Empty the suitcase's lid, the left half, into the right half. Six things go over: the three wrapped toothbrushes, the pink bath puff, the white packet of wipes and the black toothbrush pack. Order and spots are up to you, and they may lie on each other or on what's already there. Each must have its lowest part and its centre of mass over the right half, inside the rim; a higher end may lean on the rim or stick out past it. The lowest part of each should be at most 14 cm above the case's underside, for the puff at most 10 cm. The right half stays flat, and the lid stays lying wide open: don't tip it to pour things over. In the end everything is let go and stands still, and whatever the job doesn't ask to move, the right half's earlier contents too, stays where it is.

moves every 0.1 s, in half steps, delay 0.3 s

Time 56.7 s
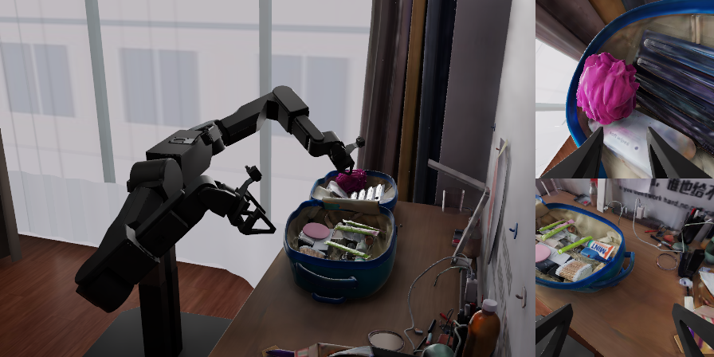C520 R502640565582554520524499403099e400660539 L578671751542575551534540415041e516605772

L511502512507488502500
L509506512505488503500
L510508514505488503500
L508508514507488502500
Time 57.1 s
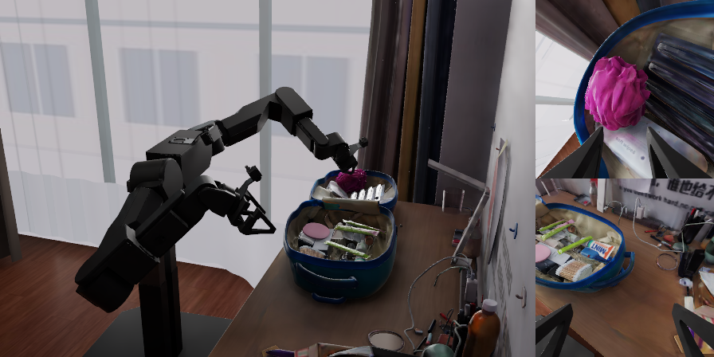C520 R502640565582554520524499403099e400660539 L579672754536574557539544419041e519606769

L507504511504492501500
L505500505
L503498503
hold
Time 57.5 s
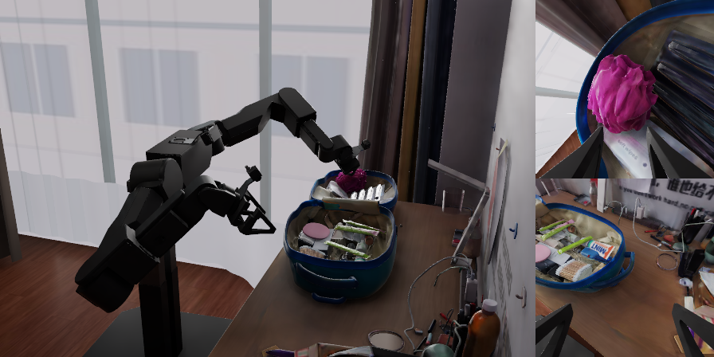C520 R502640565582554520524499403099e400660539 L580674756530572562543548424041e521606765

hold
hold
hold
hold
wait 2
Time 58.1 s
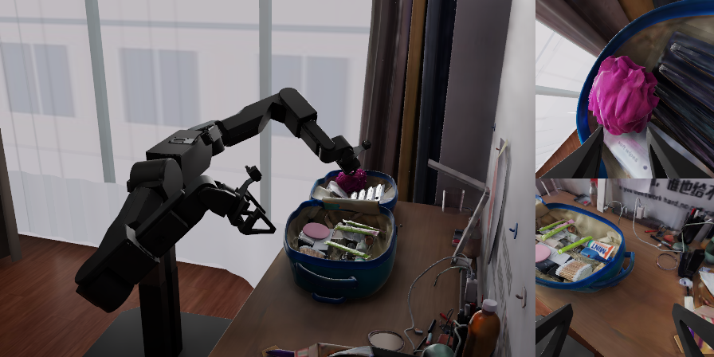C520 R502640565582554520524499403099e400660539 L581674757529572563544548424041e522606765

L506510509500500500540
L511522520502500499540
L512534532501498502540
L511534534500498500526
L507520533499496498515
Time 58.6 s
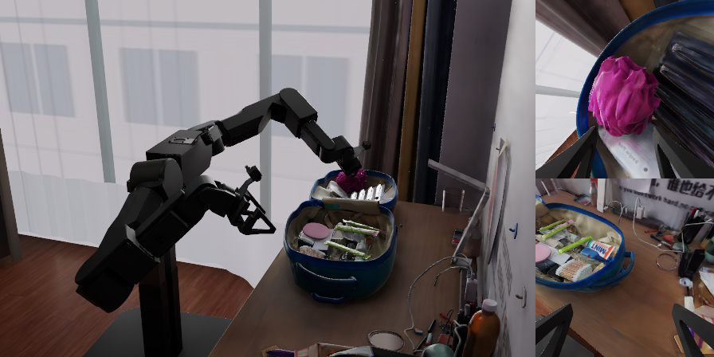C520 R502640565582554520524499403099e400660539 L581675758529572563544549425064e522607765

L502518531498496501505
L507514525
L505516528e493532527
L501516527e493532527
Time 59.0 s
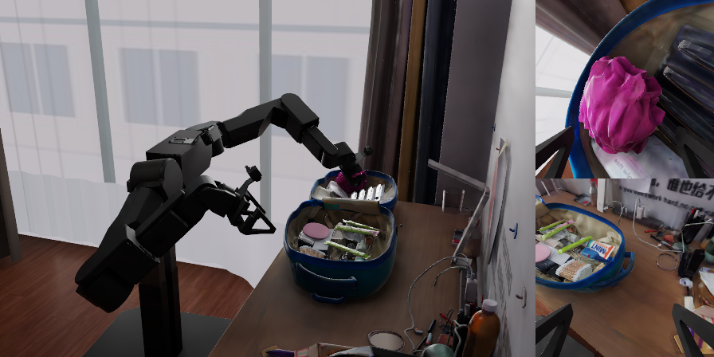C520 R502640565582554520524499403099e400660539 L583681761528572564543550425099e523612766

L496518526496494501500
L500510523
L502508522
L500512525
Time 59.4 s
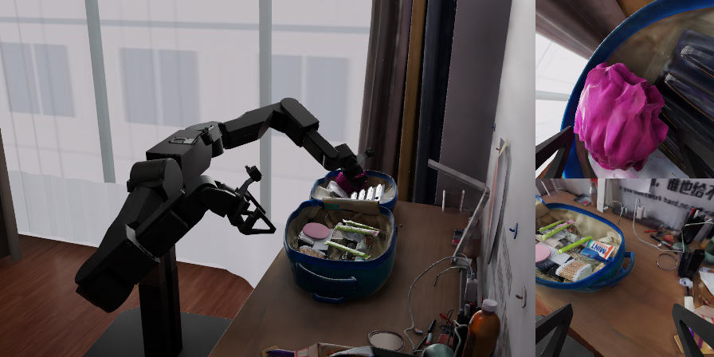C520 R502640565582554520524499403099e400660539 L585684763529571564543550425099e523616769

L498510523
L496504518
L497500513
L497500513e493510514
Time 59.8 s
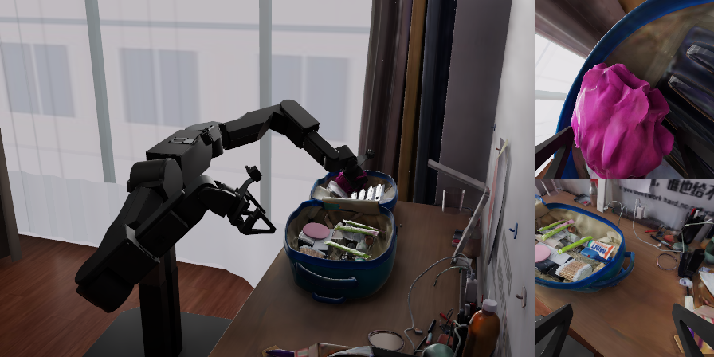C520 R502640565582554520524499403099e400660539 L586686765529572563543549425099e522618769

L497500513
L498502515
L497500511
L501498504
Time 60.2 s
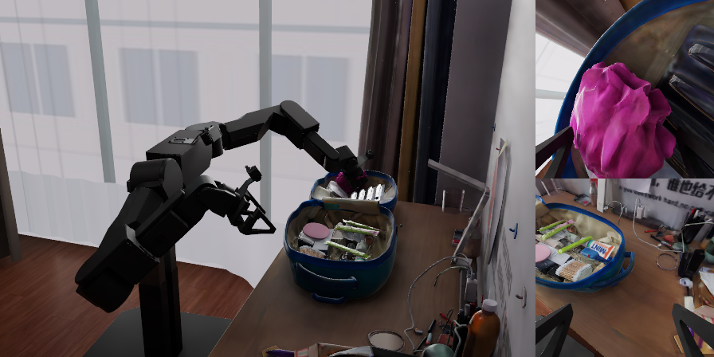C520 R502640565582554520524499403099e400660539 L586686765528572563543549425099e522619770

hold
hold
L501500502501500498460
L500500500501500498460
L498502499500500500460
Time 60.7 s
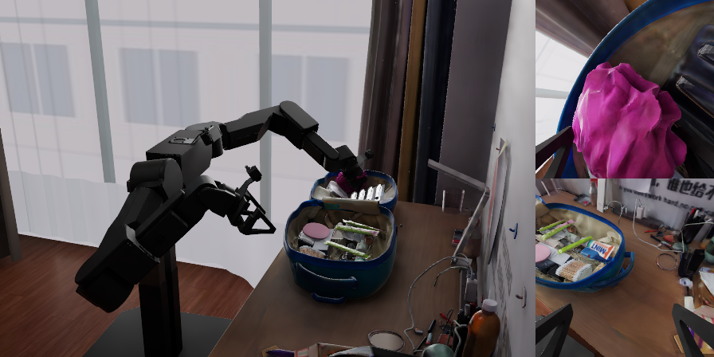C520 R502640565582554520524499403099e400660539 L585686767528572563544549425099e522619771

L496506499501500502460
L498504499501500502460
L498504499500500500460
hold
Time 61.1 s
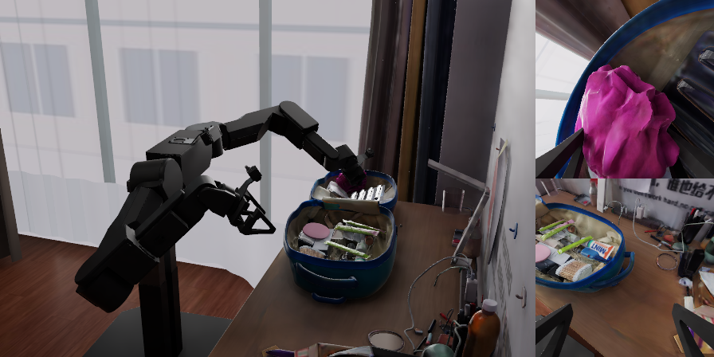C520 R502640565582554520524499403099e400660539 L586685767529572563545548425072e522619771

hold
hold
hold
L497482490501504502490
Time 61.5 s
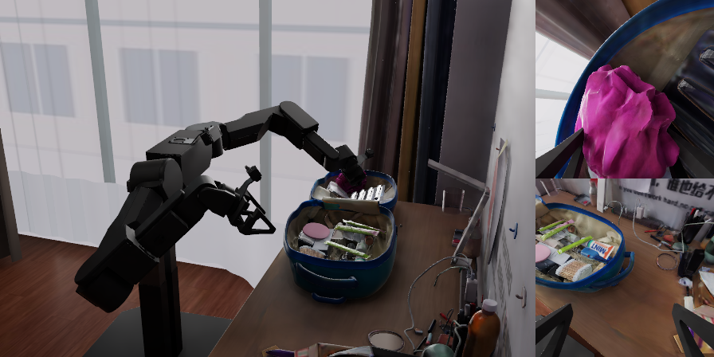C520 R502640565582554520524499403099e400660539 L586685767529572563545548425072e522619771

L495462483499506502490
L494434469496520501490
L500412459493532498490
L497398455493536496490
L494396454493536498490
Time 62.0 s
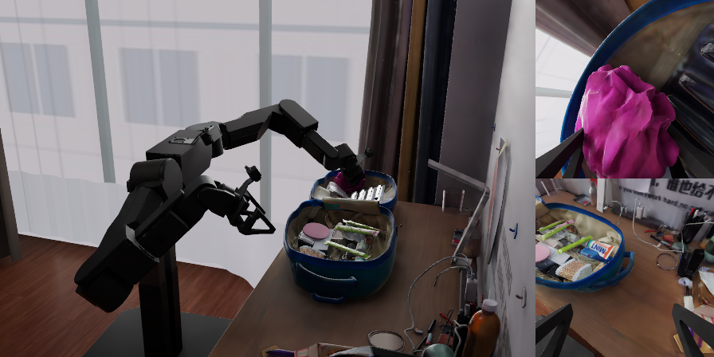C520 R502640565582554520524499403099e400660539 L584683765528573562542549424072e520616772

L492402444491538498490
L491408442491540498490e455474535
L484424430491536498490e471482522
L484428415491532496490
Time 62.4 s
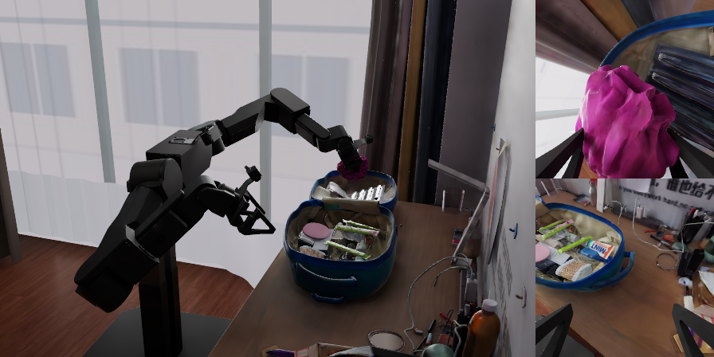C520 R502640565582554520524499403099e400660539 L584668758538576552525546415072e514607776

L485444405495530495490
L487462404495524495490
L484474401498522499490
L490478430499516496490
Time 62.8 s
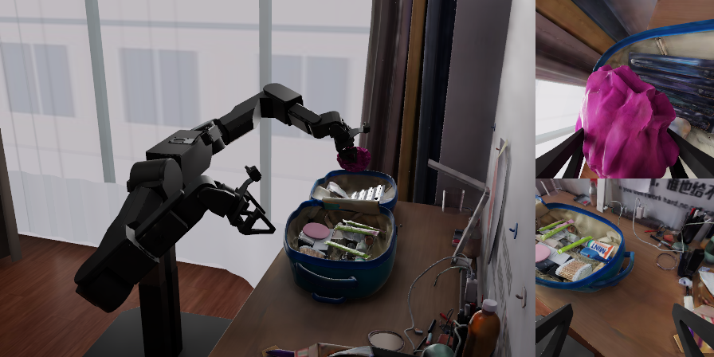C520 R502640565582554520524499403099e400660539 L581655746548579537503542409072e508603781

L490484430499516496490
L486488423498516499490e515472463
L483488403498520501490e522466449
L488482431501518496490
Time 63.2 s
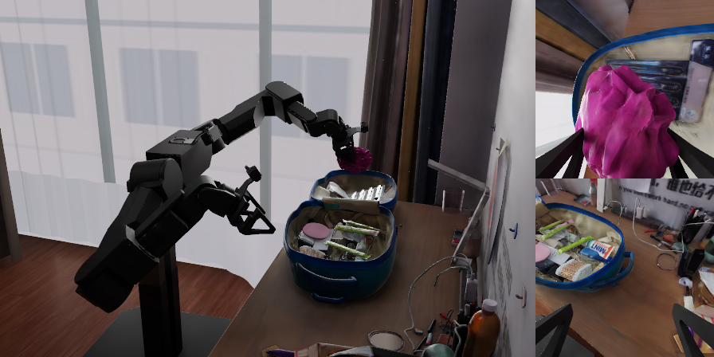C520 R502640565582554520524499403099e400660539 L579652733552579531494540408072e511600776

L488484437499514496490
L486486429498514499490
L481486406498520499490
L485490427499516498490e514474457
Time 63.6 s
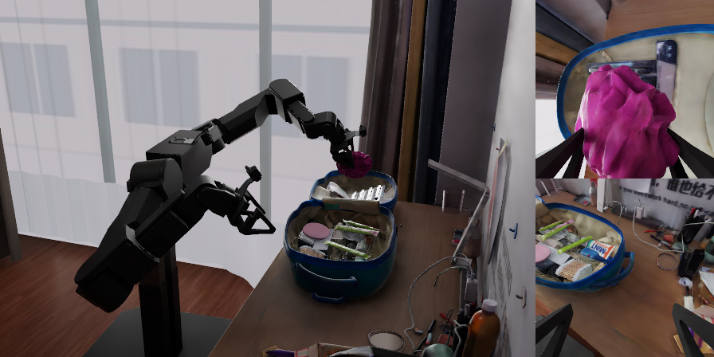C520 R502640565582554520524499403099e400660539 L576652722553581525486538408072e514597770

L485496434500516500490e512474458
L485488427501516496490
L481484410499520496490
L484488432499516498490
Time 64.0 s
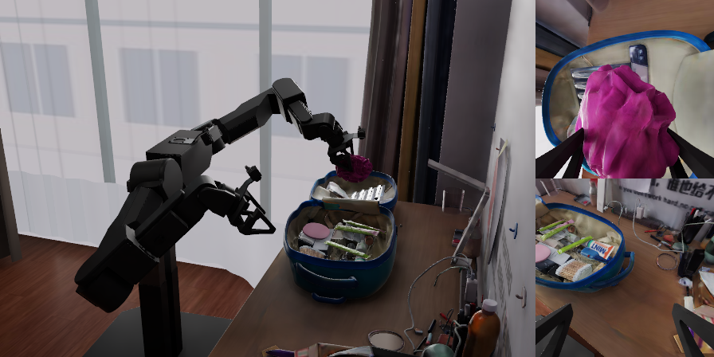C520 R502640565582554520524499403099e400660539 L574652710554582519479535409072e517595764

L485492436498514499490
L483496428498514501490
L478494407498520501490e517482440
L484490432498516499490e506478453
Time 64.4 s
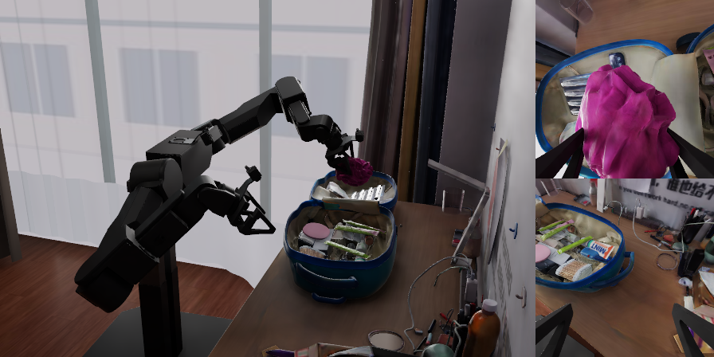C520 R502640565582554520524499403099e400660539 L572651699556581515473535410072e520593757

L488484439498512494490
L486484431497512497490
L482484408497520497490
L487488433498514499490
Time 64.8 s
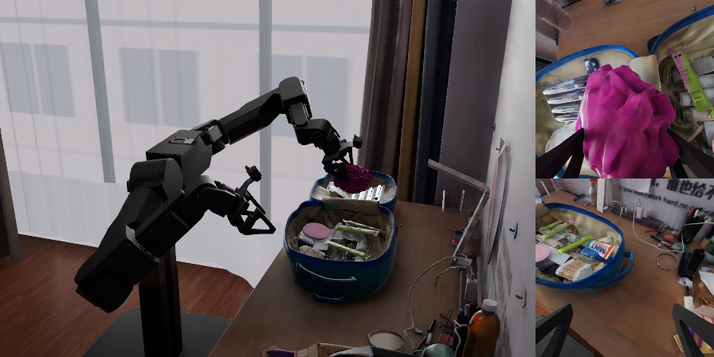C520 R502640565582554520524499403099e400660539 L569653687556583509465533412072e523592749

L491494440498510501490
L490492430498512499490
L482490409498516499490
L487492435498512499490
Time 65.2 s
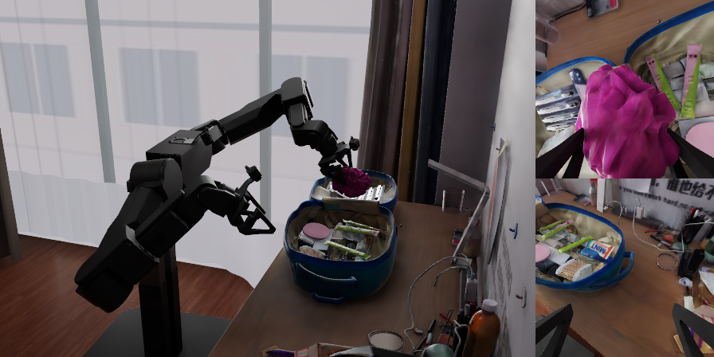C520 R502640565582554520524499403099e400660539 L566651676557582503458532415072e525592742

L490490438496510499490
L488490431496512499490
L482492409496516499490
L485492434498512499490
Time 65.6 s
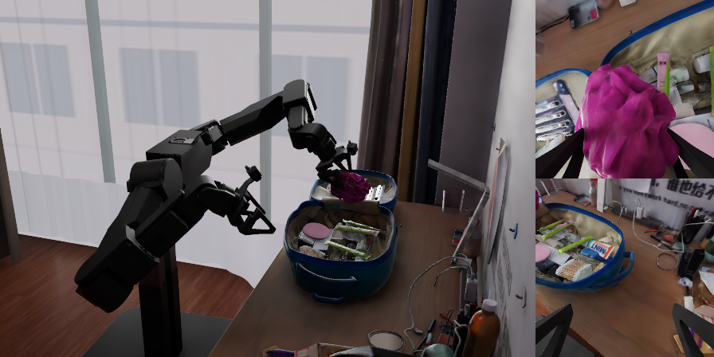C520 R502640565582554520524499403099e400660539 L563651665556583498452531418072e527592734

L488492439498510499490
L488490431496512499490
L480492408496516499490
L485494436498512501490
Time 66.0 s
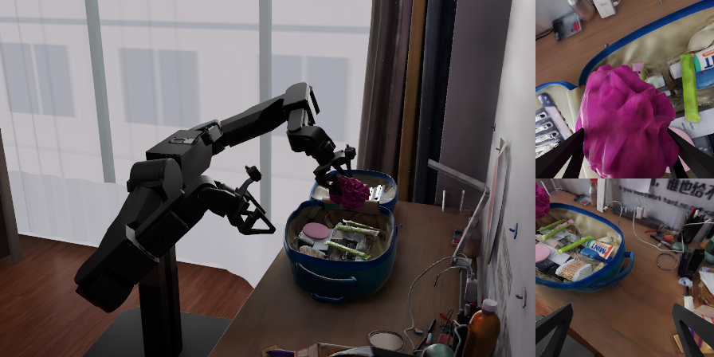C520 R502640565582554520524499403099e400660539 L561651653556583493446530421072e528593726

L488492439498512501490
L488492431496512499490
L481494412496514499490
L481496435498512499490
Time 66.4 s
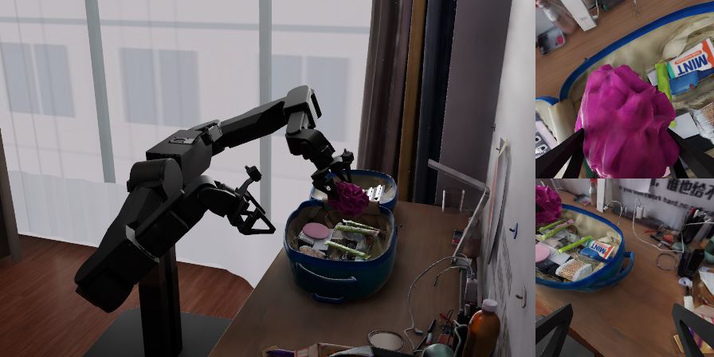C520 R502640565582554520524499403099e400660539 L559652642554583487439528426072e529594718

L486502440496510499490
L487508433496512501490
L481516418496514501490
L479528419498508501490
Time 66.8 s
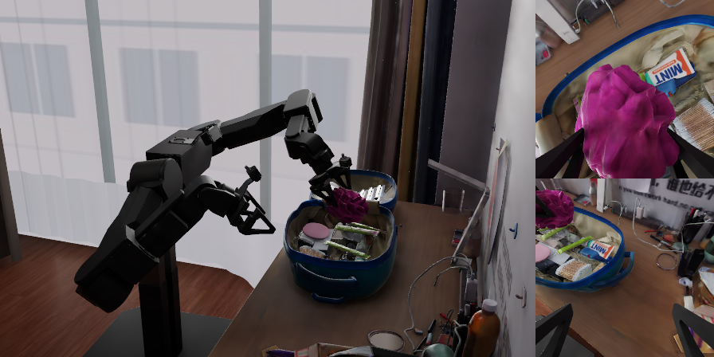C520 R502640565582554520524499403099e400660539 L556652630553583482434527430072e529596710

L484536430
L486540438502500501490e499540434
L488544445e499542440
L490546453
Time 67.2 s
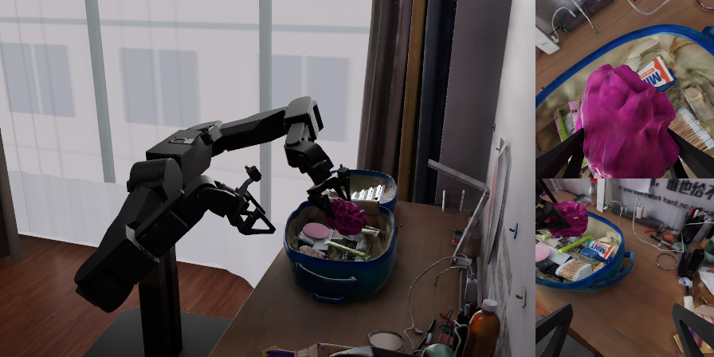C520 R502640565582554520524499403099e400660539 L553658618550584478429525434072e530601702

L491538459502500499490
L494518470
L498514476
L498514478
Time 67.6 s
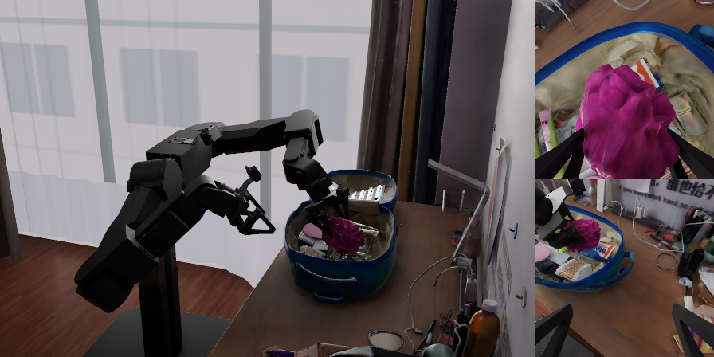C520 R502640565582554520524499403099e400660539 L551667610548585479429524434072e530609692

L494520477502502499490
L490518478
L495506483e498514484
L496504486e499514490
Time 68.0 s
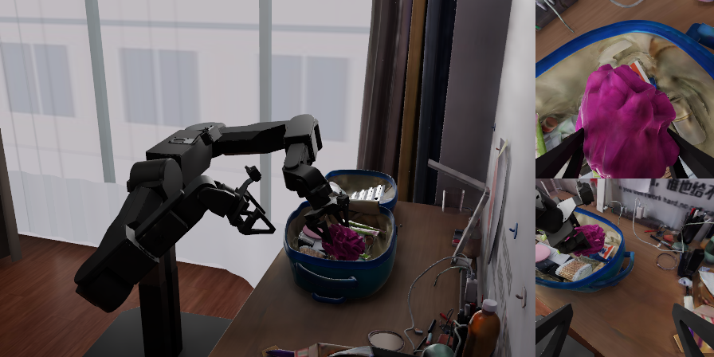C520 R502640565582554520524499403099e400660539 L551671607548585480429524433072e529612688

L495510487
L495508487
L496504486
L495506487
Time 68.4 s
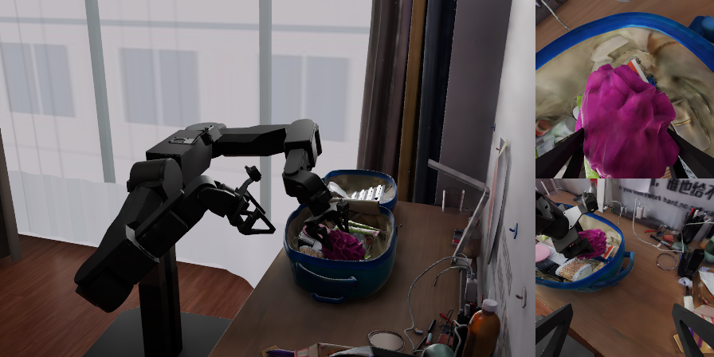C520 R502640565582554520524499403099e400660539 L551675606548586481429525434072e530615687

L495502487
L492500486
L492498486
L492498486
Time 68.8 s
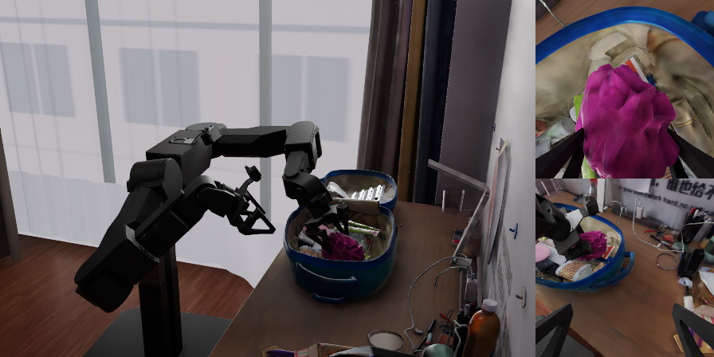C520 R502640565582554520524499403099e400660539 L551676606548586481429525434072e530616687

L493498487
L493498487
L493498489
L497498495
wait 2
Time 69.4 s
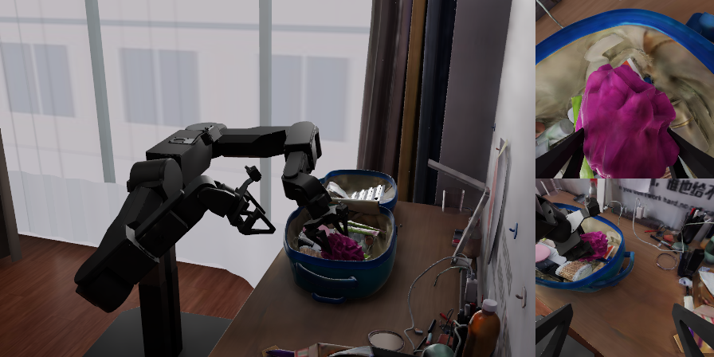C520 R502640565582554520524499403099e400660539 L551676605548586480429525434072e530616686

hold
L502498499500498500525
L502500499500498500525
L502500499500500500523
L500500500500500500506
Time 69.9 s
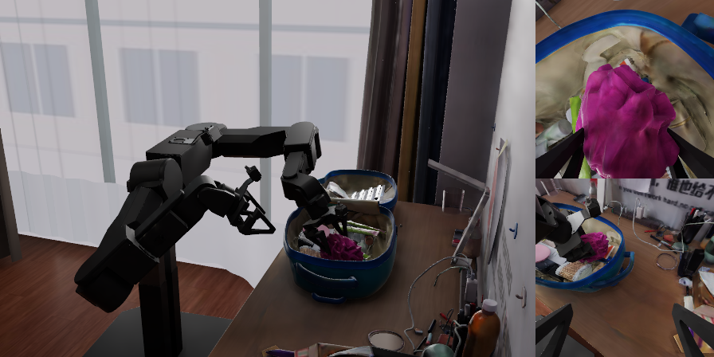C520 R502640565582554520524499403099e400660539 L550677605548585480429525434072e529616685

hold
hold
hold
L489482505
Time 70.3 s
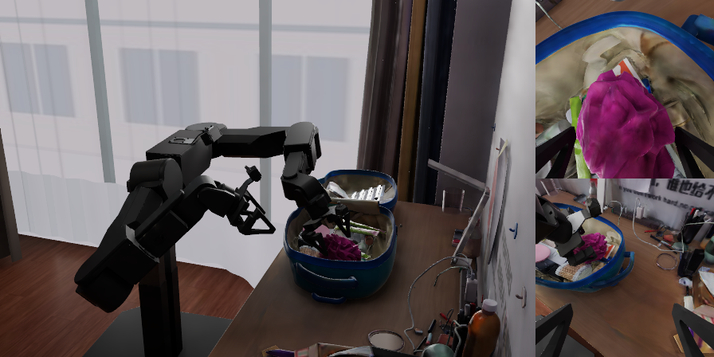C520 R502640565582554520524499403099e400660539 L550676604548585480429525434095e529616685

L478462510
L475440521496498499500
L473422530494498500500
L499440552490490503500
L526462568486482502500
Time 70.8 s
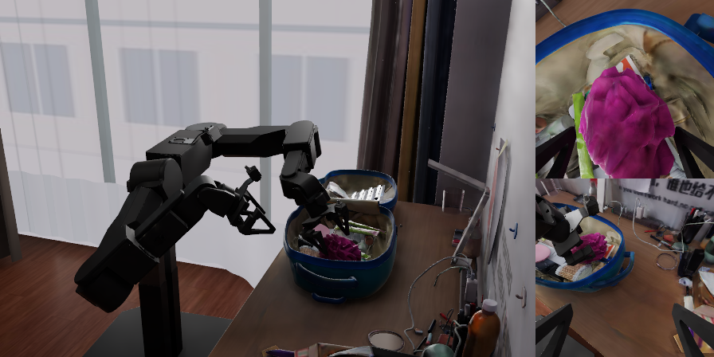C520 R502640565582554520524499403099e400660539 L549674606549585481431525433095e529615686

L530480567487482505500
L527490565491488506500
L526496566494492508500
L530500575496490509500
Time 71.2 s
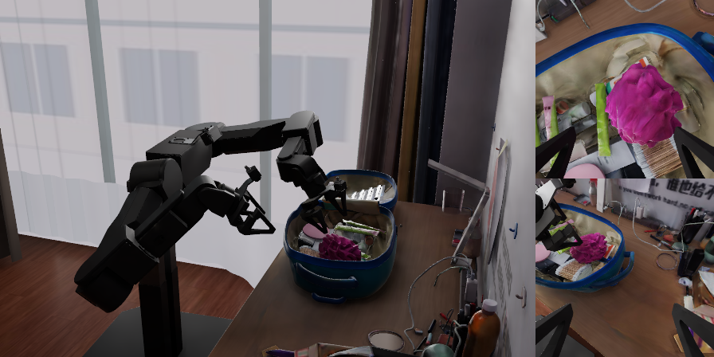C520 R502640565582554520524499403099e400660539 L550663614551584480437520425095e531609694

L520500553498494507500
L517500549499496504500
L519502557500496506500
L532502576498492507500
